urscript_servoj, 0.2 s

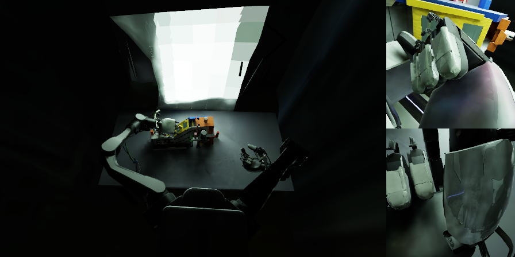R joints -94 -37 52 -20 60 141, 358 -243 185, 90 40 17, 8 -53 85, 32, tips 30 100 74, 32 43 79, 27 73 8, 43 70 -3, 56 69 -17. L joints 28 -53 85 94 -62 17, 456 232 124, 0 0 -100, 14 -99 0, 21, tips 27 -92 79, 28 -45 80, 22 -72 17, 38 -71 6, 54 -70 -5. Camera -198 31 1221, 54 4 -84, 9 -100 2
servoj([-1.6477, -0.6419, 0.9015, -0.3453, 1.0467, 2.4613]) # right
rq_move(169) # right
set_thumb([0.030, 0.100, 0.074]) # right
set_index([0.032, 0.043, 0.079]) # right
set_middle([0.027, 0.073, 0.008]) # right
set_ring([0.043, 0.070, -0.003]) # right
set_little([0.056, 0.069, -0.017]) # right
servoj([0.4825, -0.9316, 1.4774, 1.6470, -1.0803, 0.2911]) # left
rq_move(199) # left
set_thumb([0.027, -0.092, 0.079]) # left
set_index([0.028, -0.045, 0.080]) # left
set_middle([0.022, -0.072, 0.017]) # left
set_ring([0.038, -0.071, 0.006]) # left
set_little([0.054, -0.070, -0.005]) # left

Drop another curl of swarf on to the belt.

rq_move(174) # right
set_index([0.032, 0.043, 0.078]) # right
servoj([0.4107, -0.9101, 1.4575, 1.7240, -1.0870, 0.2184]) # left
rq_move(183) # left
set_middle([0.022, -0.072, 0.016]) # left
set_ring([0.037, -0.071, 0.006]) # left
